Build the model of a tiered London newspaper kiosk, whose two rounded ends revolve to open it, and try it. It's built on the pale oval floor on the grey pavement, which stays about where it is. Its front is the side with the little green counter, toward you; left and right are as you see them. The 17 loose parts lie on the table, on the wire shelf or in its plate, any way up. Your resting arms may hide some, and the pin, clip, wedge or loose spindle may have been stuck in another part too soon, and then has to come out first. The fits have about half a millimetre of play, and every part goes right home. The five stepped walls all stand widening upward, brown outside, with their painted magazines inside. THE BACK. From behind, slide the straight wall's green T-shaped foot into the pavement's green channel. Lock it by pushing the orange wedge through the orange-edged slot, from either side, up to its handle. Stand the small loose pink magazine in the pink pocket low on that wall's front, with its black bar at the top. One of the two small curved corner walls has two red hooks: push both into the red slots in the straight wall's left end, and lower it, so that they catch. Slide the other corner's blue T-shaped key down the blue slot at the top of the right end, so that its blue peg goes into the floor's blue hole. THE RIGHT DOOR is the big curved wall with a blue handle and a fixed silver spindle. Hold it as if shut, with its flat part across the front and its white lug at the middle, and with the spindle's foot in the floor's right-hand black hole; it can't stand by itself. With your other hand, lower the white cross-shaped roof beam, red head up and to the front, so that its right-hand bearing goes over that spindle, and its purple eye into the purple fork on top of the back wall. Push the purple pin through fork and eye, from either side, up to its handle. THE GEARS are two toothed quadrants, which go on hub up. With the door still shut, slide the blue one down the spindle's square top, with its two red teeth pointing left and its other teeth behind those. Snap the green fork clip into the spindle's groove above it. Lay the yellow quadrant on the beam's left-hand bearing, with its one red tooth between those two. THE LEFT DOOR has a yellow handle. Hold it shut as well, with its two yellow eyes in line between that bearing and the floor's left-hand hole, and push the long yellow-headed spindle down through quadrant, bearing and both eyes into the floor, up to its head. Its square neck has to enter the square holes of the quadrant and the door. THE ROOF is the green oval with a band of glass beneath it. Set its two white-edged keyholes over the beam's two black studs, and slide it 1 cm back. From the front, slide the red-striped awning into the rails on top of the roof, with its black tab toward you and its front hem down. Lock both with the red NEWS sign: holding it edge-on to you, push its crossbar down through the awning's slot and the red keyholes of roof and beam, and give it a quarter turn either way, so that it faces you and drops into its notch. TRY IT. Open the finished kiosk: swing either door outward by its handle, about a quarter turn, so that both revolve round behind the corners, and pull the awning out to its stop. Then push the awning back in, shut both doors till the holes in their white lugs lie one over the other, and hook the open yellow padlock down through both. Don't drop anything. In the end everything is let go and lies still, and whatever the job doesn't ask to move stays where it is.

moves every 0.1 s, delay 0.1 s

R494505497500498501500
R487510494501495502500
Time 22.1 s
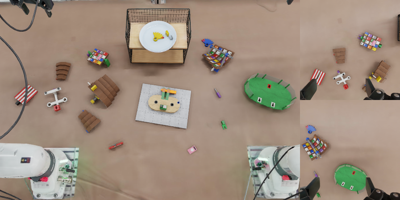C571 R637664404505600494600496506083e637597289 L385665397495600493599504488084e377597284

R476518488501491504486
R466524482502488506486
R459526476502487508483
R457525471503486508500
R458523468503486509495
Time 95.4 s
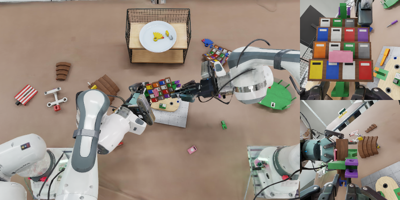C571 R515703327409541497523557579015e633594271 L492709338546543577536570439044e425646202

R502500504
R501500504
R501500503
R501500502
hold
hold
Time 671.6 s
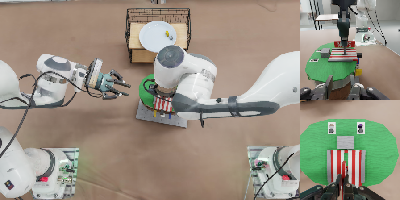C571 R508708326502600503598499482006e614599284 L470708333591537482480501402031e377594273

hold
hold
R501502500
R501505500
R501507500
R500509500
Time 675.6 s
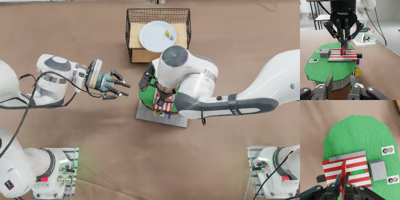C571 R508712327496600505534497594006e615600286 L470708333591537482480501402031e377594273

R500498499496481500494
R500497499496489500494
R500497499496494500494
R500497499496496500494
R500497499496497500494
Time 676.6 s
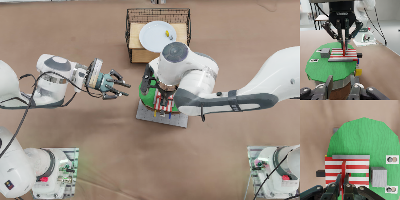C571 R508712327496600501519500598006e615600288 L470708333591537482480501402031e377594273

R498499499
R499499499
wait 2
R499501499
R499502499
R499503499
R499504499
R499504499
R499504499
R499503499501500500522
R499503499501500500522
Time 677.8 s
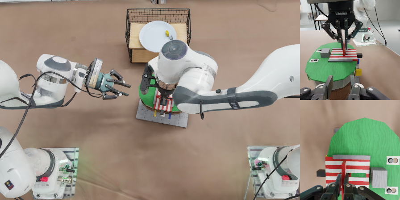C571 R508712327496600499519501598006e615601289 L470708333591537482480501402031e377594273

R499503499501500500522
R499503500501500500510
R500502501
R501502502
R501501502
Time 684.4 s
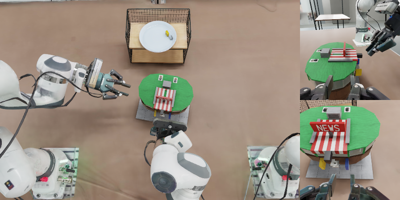C571 R513723301512578562598499482028e604636200 L470708333591537482480501402031e377594273

R504517516
R502515514
R501513511
R501513510
R501512510
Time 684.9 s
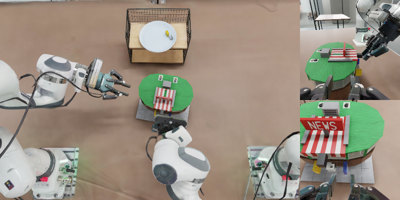C571 R514728305512578561598498483028e601637202 L470708333591537482480501402031e377594273

R502512511
R502512511
R502511511
R502510510
R501508509
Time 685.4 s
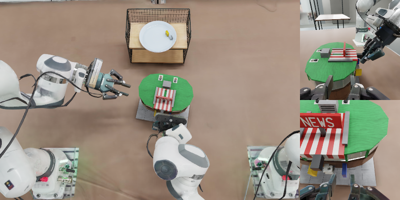C571 R514732308512579561598498483028e599637203 L470708333591537482480501402031e377594273

R501506507
R500504505
R500503504
R500502504
R500502504
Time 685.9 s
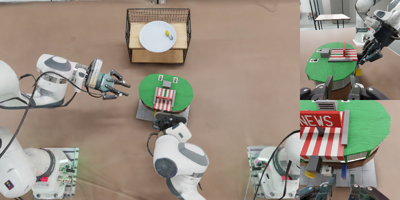C571 R514734309512579561598498483028e597638203 L470708333591537482480501402031e377594273

R500501504
R501502503
R501501502
hold
hold
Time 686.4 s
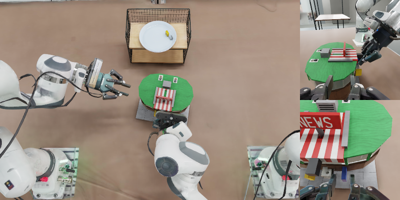C571 R514734310511578561599499484028e597638204 L470708333591537482480501402031e377594273

hold
hold
hold
hold
hold
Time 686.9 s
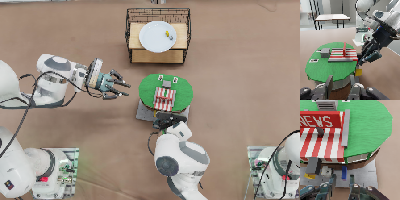C571 R514734310511579560599499484028e597636204 L470708333591537482480501402031e377594273

hold
R503500500498497500486
R506500500495493500486
R508500498493491501487
R511500496490491501500
R512499494489490501500
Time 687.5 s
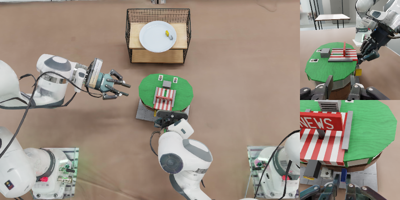C571 R515735311506581558600498492014e598632207 L470708333591537482480501402031e377594273

R512498492488490501500
R512498492488490501500
R513498491488490501500
R500500500500500500500
R500500500500500500500
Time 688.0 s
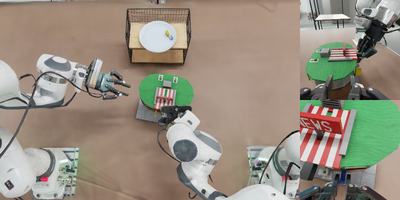C571 R517734311498587549600500504014e600622214 L470708333591537482480501402031e377594273

hold
R499500502503501499500
R500500502503501499500
R500500502503501499500
R503500502501499499500
R505499501500497499500
R508499501498495499500
R509499500498496500500
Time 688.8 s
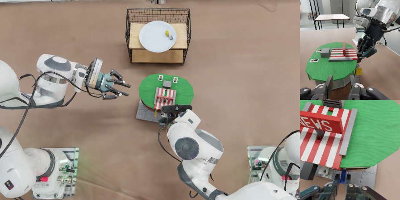C571 R517734311498587549600500505014e601620216 L470708333591537482480501402031e377594273

R512500499496496500500
R515500498494495499500
R517500497493495499500
R519501496492494498500
R521502495491494498500
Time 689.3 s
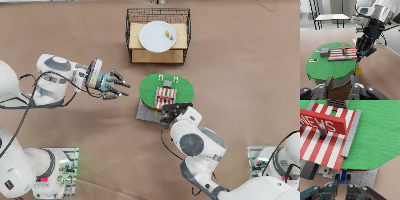C571 R518733312494589545599500513014e602616220 L470708333591537482480501402031e377594273

R520503494492494497500
R521503495491493497500
R521503496490491496500
R520503497489490496500
R521503497489490496500
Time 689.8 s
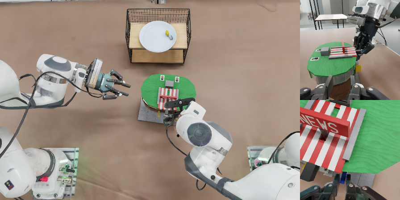C571 R522733311492593536597500522014e605610228 L470708333591537482480501402031e377594273

R500500500500500500500
R500500500500500500500
hold
R500499502
R501499504
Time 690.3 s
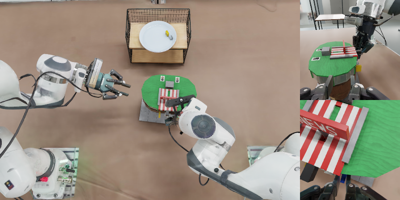C571 R522733310490594532597501526014e607607232 L470708333591537482480501402031e377594273

R501499504e498505491
R501499504e498505491
R500499504505504499500
R500499504508507499500
R499499504511510499500
R498499504513512499500
R498499504515513499500
R497497504516513499500
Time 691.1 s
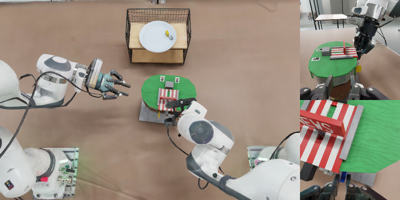C571 R522734310493592538599501517014e605611226 L470708333591537482480501402031e377594273

R497496504515513499500
R496495504515513499500
R495495504514513499500
R494495504514513500500
R493495504514513500500
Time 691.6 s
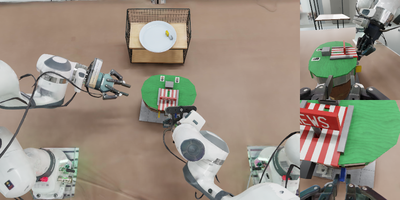C571 R522735310500586551600498503014e603622213 L470708333591537482480501402031e377594273

R492494503514512501500
R490494502514512501500
R489494502514511500500
R487494502514511500500
R486494502513510499500
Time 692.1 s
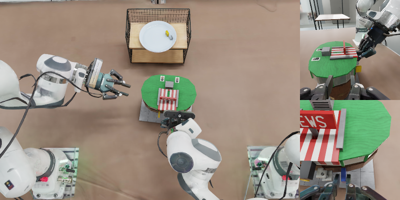C571 R521735311507580559599498490014e601632205 L470708333591537482480501402031e377594273

R486494503512509499500
R486494504510507499500
R487494506508506500500
R487495506505505500500
R487495506504505500500
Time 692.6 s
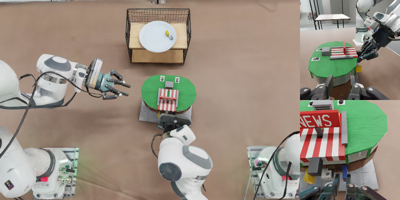C571 R519735310513575565598499481014e600642200 L470708333591537482480501402031e377594273

R487495505503505500500
R487495504503505500500
R487495504503505499500
R487496504504504499500
R486495505504504499500
